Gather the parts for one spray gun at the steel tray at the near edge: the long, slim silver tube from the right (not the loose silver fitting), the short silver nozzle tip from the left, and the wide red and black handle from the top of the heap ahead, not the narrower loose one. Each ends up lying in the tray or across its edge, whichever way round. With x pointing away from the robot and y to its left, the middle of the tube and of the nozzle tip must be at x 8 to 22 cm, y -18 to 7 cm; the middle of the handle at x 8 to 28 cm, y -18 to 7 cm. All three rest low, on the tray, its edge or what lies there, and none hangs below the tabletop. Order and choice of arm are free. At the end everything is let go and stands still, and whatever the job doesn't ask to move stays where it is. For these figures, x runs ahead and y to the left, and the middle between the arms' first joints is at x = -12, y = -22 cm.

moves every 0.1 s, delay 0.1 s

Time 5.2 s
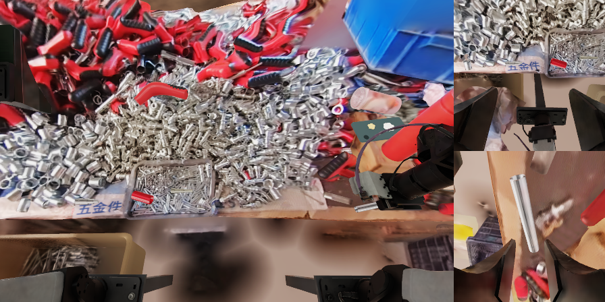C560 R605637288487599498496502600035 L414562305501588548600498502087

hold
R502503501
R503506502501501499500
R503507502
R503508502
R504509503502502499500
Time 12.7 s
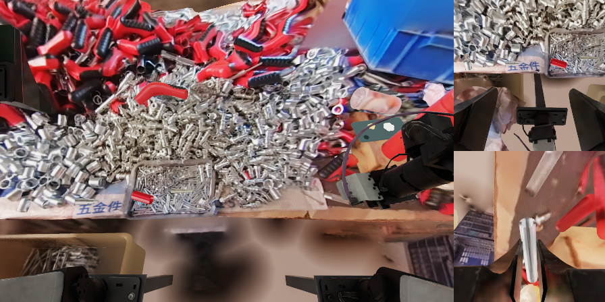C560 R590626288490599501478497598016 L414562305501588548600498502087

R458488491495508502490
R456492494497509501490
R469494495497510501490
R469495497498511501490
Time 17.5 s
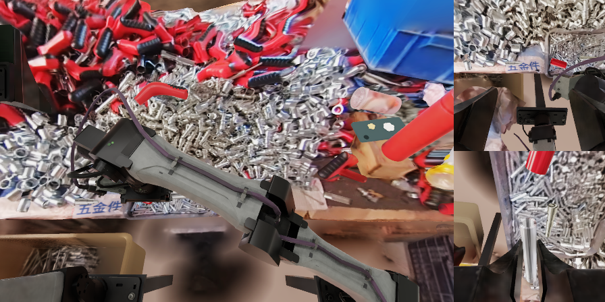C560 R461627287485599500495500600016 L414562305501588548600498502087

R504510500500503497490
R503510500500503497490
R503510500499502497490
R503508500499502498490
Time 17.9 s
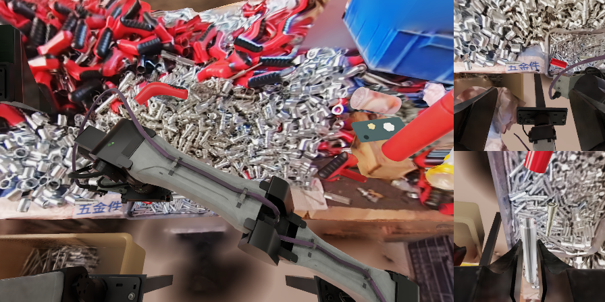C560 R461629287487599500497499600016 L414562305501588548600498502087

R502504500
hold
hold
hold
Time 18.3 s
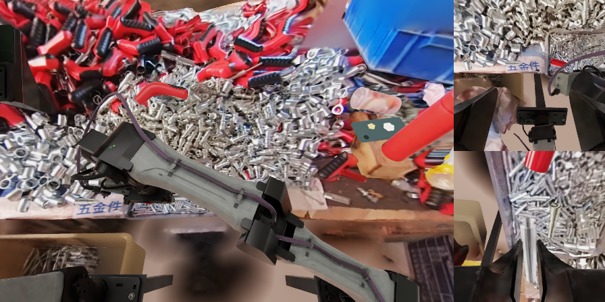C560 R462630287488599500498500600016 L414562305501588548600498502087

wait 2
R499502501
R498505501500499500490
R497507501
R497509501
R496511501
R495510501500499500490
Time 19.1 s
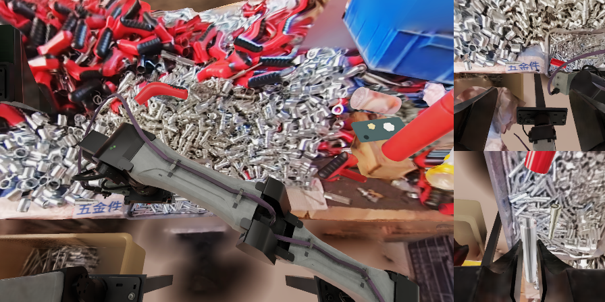C560 R462631287489599499498501600016 L414562305501588548600498502087

R494510501
R493511502
R492510502
R492510502
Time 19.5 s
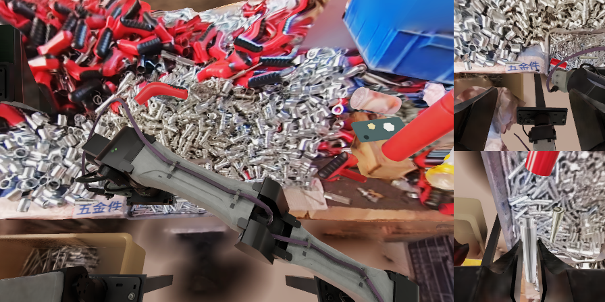C560 R462634287491600498498502600016 L414562305501588548600498502087

R491510502
R491509503502499503490
R491511503502499503490
R491512503502499503490
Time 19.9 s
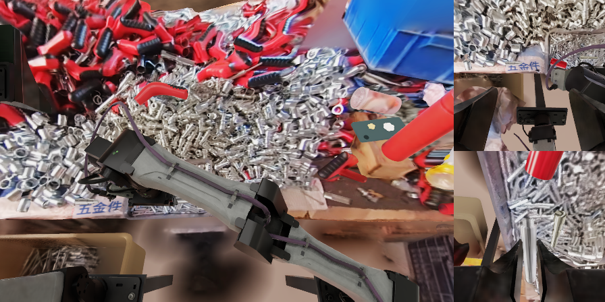C560 R462636287492600498498502600016 L414562305501588548600498502087

R491512502502499503490
R493514501
R494512501
R488497503503499507490
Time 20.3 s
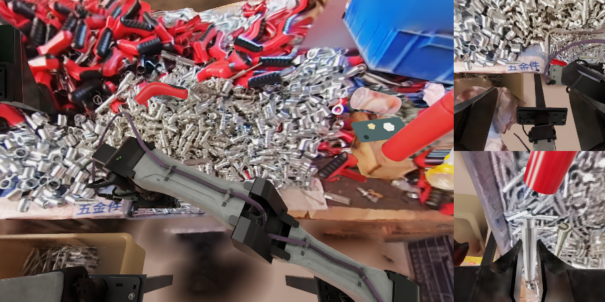C560 R464643287496600498498502600016 L414562305501588548600498502087

R485494503503499508490
R486496503502499507490
R500500500500500500490
hold
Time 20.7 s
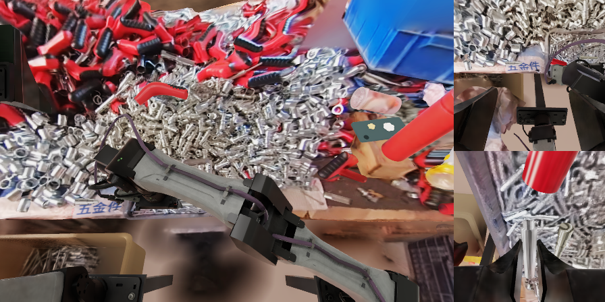C560 R464643287496600498498502600016 L414562305501588548600498502087

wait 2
R498500500500500501514
R498499500500500501514
R498499500500500501512
hold
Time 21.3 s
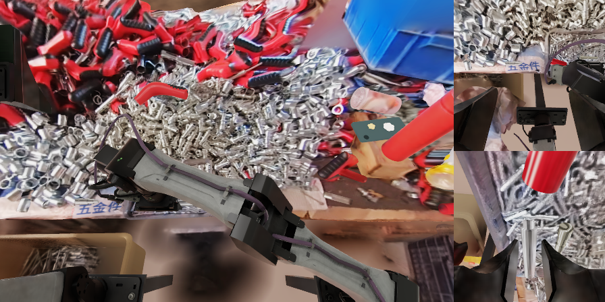C560 R464642287496600498498502600028 L414562305501588548600498502087

hold
hold
R503488500 L497508498499507503460
R507477500 L494517495497515507460
R514465500 L491527492496521509460
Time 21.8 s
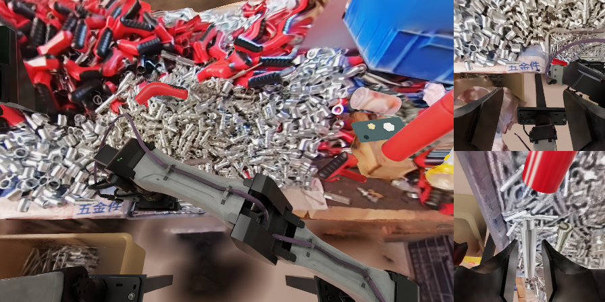C560 R464643287496600498498502600028 L414565305501589545600500498048

R519450501 L490529491498524511485
R515449502 L491518493501519509491
R522449504502499503500 L491516495503519508500
R533456505 L489518496503520508500
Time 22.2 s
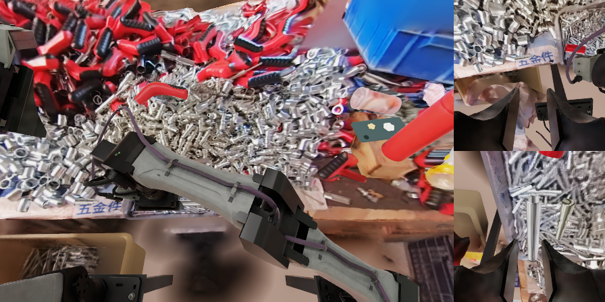C560 R468633286495600498499502600028 L411574302502592539597507479033

R536465505 L490521494501519507500
R533467509502498504500 L491522494501519507500
R533470510503498505500 L491521496502520507500
R536472510503497505500 L491522494502520507500
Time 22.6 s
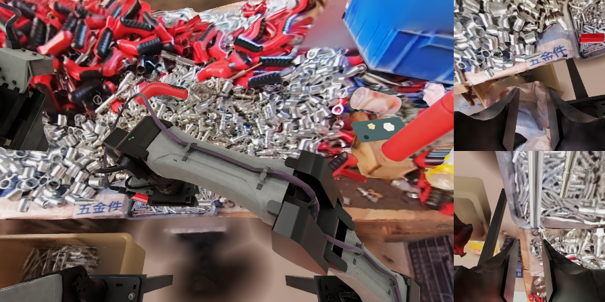C560 R482626285501600495501505600028 L408583299502593536592513462033

R535474511503497506500 L491522495502520507500
R537477511503497506500 L491523495502520507500
R539479510503497506500 L491523495501520507500
R539480510503496506500 L491523495501520507500
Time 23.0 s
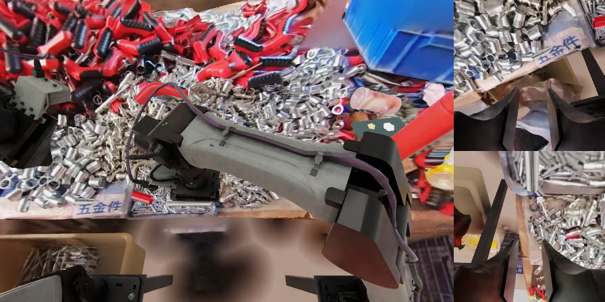C560 R495621287501600495502505600028 L405592297502594533583517447033

R539480509503496506500 L491523496501520508500
R538481508503496506500 L491524495501520508500
R540481507503496505500 L490524495501520508500
R541482507503495505500 L488524494501520508500
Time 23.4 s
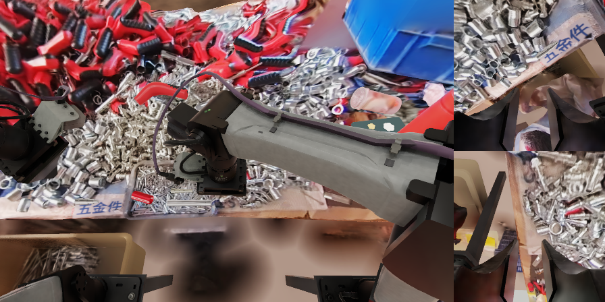C560 R509617289499600496503504600028 L403601294502595530571520432033

R541483506502495504500 L488523495500519509500
R542483505502495504500 L488524495500519509500
R542484504502495504500 L489525495500520509500
R543485502502495503500 L487525494500519510500
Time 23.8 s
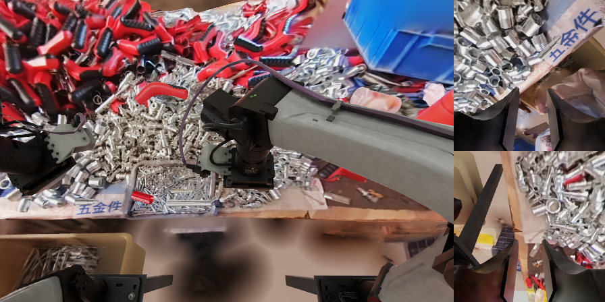C560 R522613292498600497503503600028 L400610292502596528556522420033

R544485502501495503500 L488525495500519510500
R545485501501495503500 L488525496500519511500
R546486499500495502500 L488525497500519511500
R547487496499494501500 L489526497495518508500
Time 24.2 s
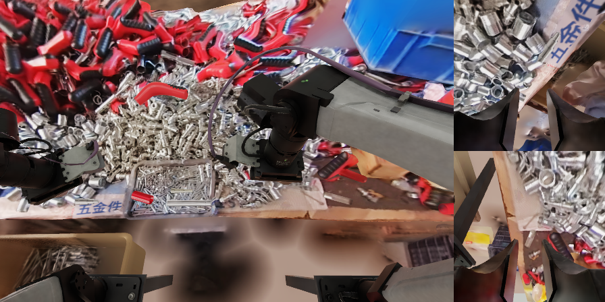C560 R535609295496600500504500600028 L399620290500597525539523411033

R545487493498494501500 L490525498492516506500
R541489491497494500500 L491525497489514504500
R529492489497494501500 L494521494490510502500
R523494489497494501500 L495520492490510502500
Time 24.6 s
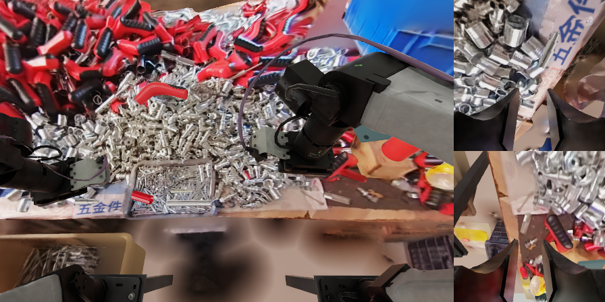C560 R547606297496600501503500600028 L397627291500598519526518405033

R520495488497494501500 L496519492489510501500
R521494489497495501500 L497520491488510501500
R519494488498495501500 L498517491489510501500
R514495488498496501500 L497510494492508502500
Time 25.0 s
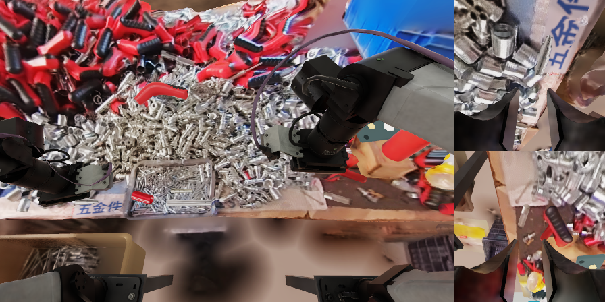C560 R552605297496600500502500600028 L396632291502599511518510402033

R509497487497496501500 L498508495493509502500
R506498487497496501500 L498509495493510502500
R505498488497497501500 L498510495492511502500
R505498488498497501500 L499510495492512502500
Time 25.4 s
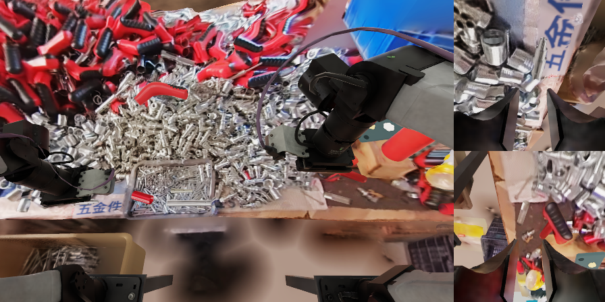C560 R553605297496600500500500600028 L396635290501600506510506401033

R505498488498498501500 L499509495492512501500
R504498490498498501500 L499505496494509501500
R502498493 L499502496495506501500
R501500497 L499500496496504501500
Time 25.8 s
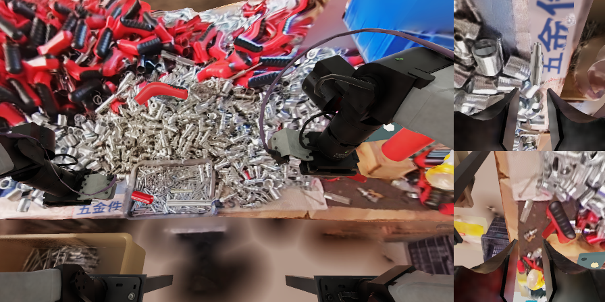C560 R554604295495600498499502600028 L396637290501600502503502400033

R500501498 L499499496497503501500
L499499496497502501500
L499499496497502501500
L500500496497502501500
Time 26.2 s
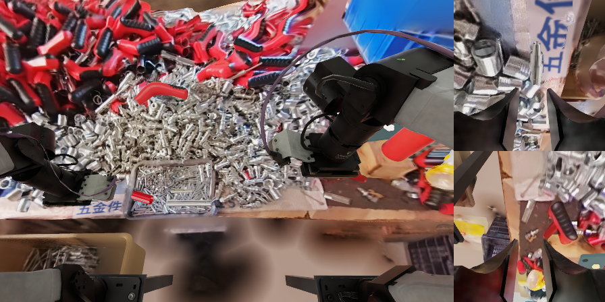C560 R555604294495600497498503600028 L395637290501600502501502400033

L501500496497501500500
L501500496497501500500
L501500495
L502500495
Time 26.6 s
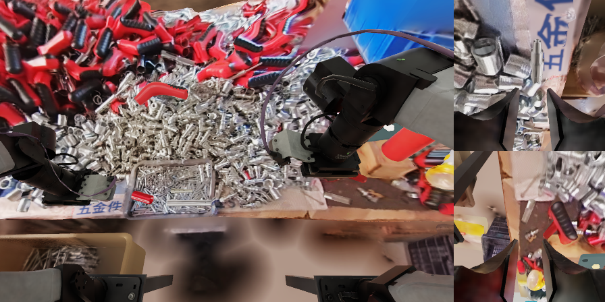C560 R555604294495600497498503600028 L395637290500600501500501400033

L502501496
L502501497
hold
hold
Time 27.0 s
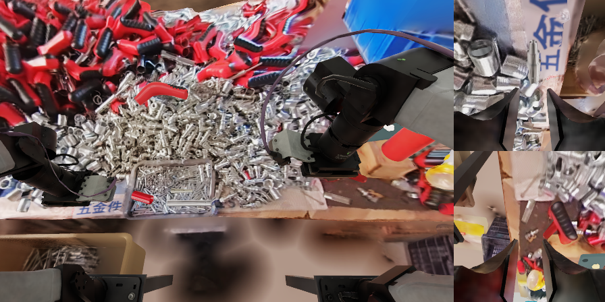C560 R555604294495600497498503600028 L395637289500600500500500400033

hold
L499503498
L498505497
L498506496
L498509496
L498512495
L497511496
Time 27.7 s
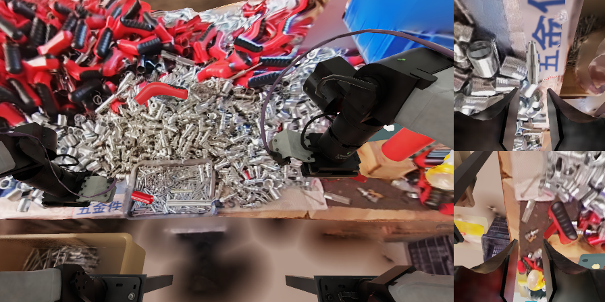C560 R555604294495600497498503600028 L396638288500600498499498400033

L496511498
L495511500
L496510500
L496508500
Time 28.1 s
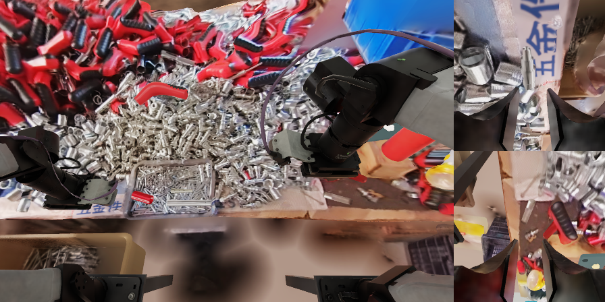C560 R555604294495600497498503600028 L396640287501600497498497400033

L496505501
L496505501
L497505500
L497504500
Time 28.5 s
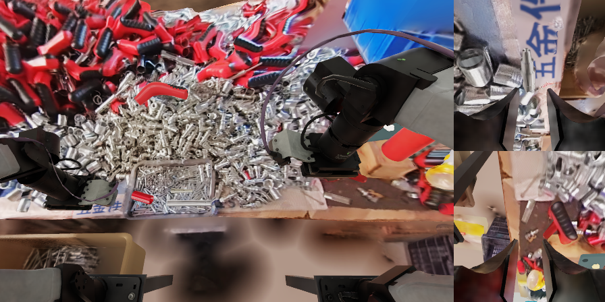C560 R555604294495600497498503600028 L395641288500600498499498400033

L498502501
L499501502
hold
hold
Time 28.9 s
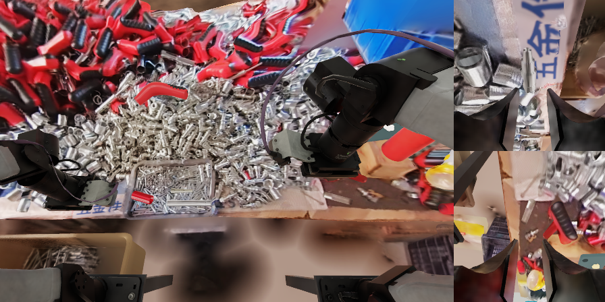C560 R555604294495600497498503600028 L395641288500600500499500400033

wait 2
L501503498
L501506497
L501506498
L500506500
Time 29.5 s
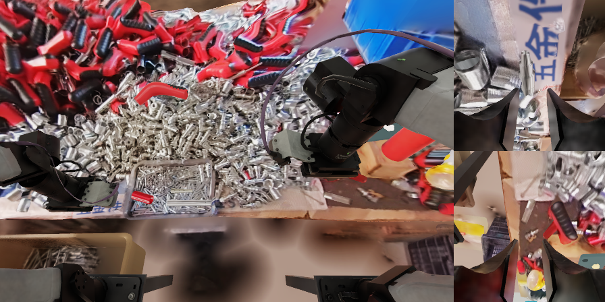C560 R555604294495600497498503600028 L395643287500600499499499400033

L499506501
L499507500
L500508498
L499505499
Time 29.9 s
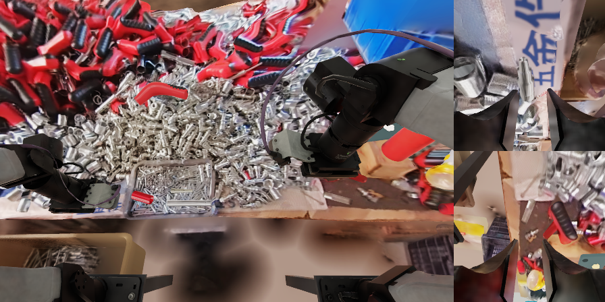C560 R555604294495600497498503600028 L395645287500600499499499400033

L499504499
L498504500
L499505499
L499505499
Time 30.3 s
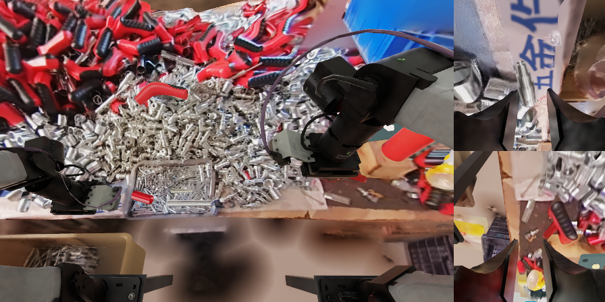C560 R555604294495600497498503600028 L395646286500600499499499400033

L499503500
hold
hold
hold
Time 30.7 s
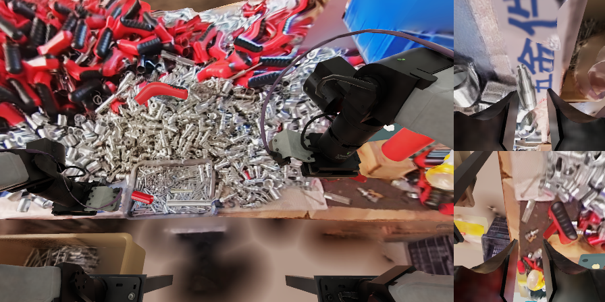C560 R555604294495600497498503600028 L395647286500600499499499400033

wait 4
L500500500500500499493
L500500500500500500493
L501500500500500500495
hold
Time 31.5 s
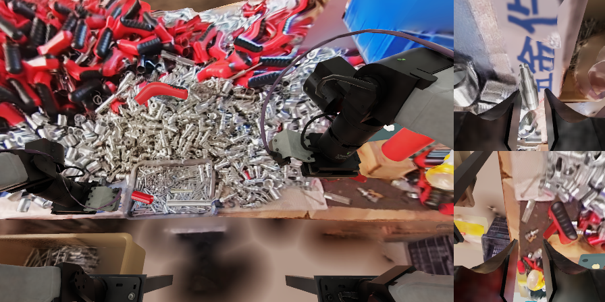C560 R555604294495600497498503600028 L395647286500600499499499400027

hold
hold
L501500500500500500473
L501500500500499500473
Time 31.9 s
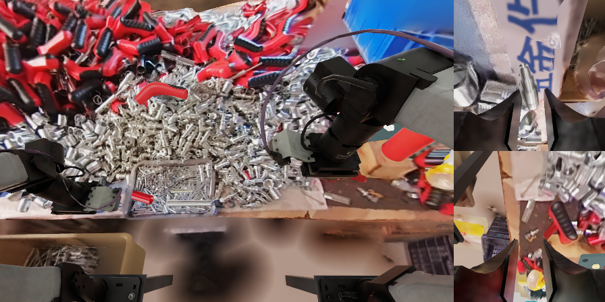C560 R555604294495600497498503600028 L394647286500600499499499400018

L500500500500499500482
L500500500500499499482
L500500500500500499482
L501486500
L501472500
L505451501
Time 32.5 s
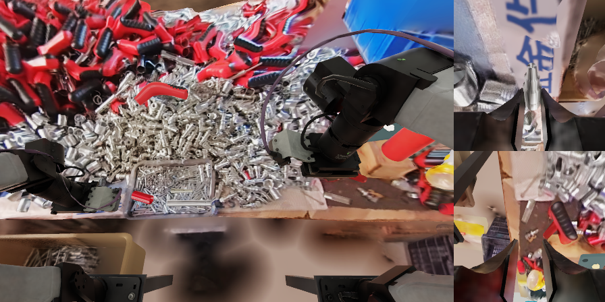C560 R555604294495600497498503600028 L395647285500600498499498400018

L509433506502499500490
L522440507
L536457502498498499490
L545473496495496498490
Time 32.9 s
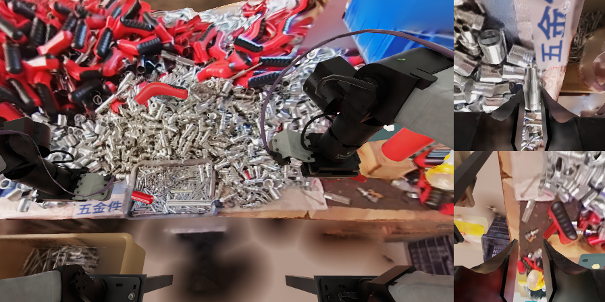C560 R555604294495600497498502600028 L399630291498600503497503400018

L531481494495494498490
L529483500498493499490
L531486504500492500490
L541489508501494500490
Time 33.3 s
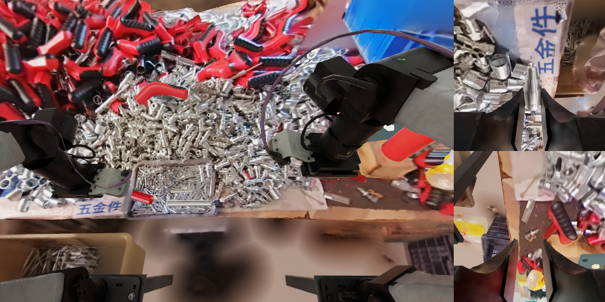C560 R554604294495600497498502600028 L411628291500600498498498400018

L532490507501494500490
L531492507501493500490
L533494508500492500490
L541495510500494500490
